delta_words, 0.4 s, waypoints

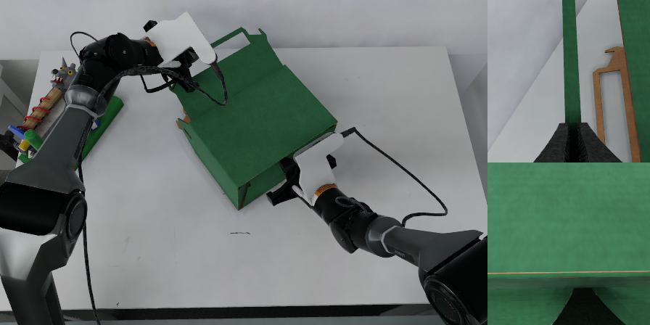R 65 780 359, -48 46 74, 84 0 55, 0. L -110 679 538, 43 70 56, 55 29 -78, 9. Camera 850, -1 91 42, 100 1 0

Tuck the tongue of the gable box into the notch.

R left 5 up 17 away 16 tipaway 4 tipleft 2 L right 4 down 2 near 3 cw 1 close 9
